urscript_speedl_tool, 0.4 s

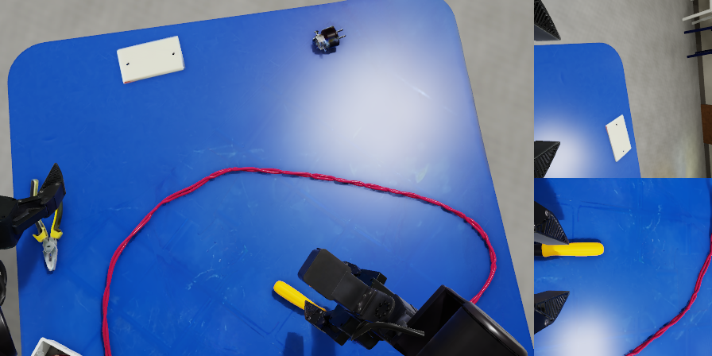R 87 946 52, -31 92 24, 58 -1 81, 53. L -367 895 244, 7 61 79, 100 0 -9, 103. Camera 1028, 0 97 24, 100 0 0

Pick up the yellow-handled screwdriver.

speedl(in_tool([-0.003, -0.047, 0.008, 0.04, -0.07, -0.05]), a=5) # right
rq_move(127) # right
speedl(in_tool([0.000, 0.000, 0.000, 0.00, 0.00, 0.00]), a=5) # left
rq_move(0) # left
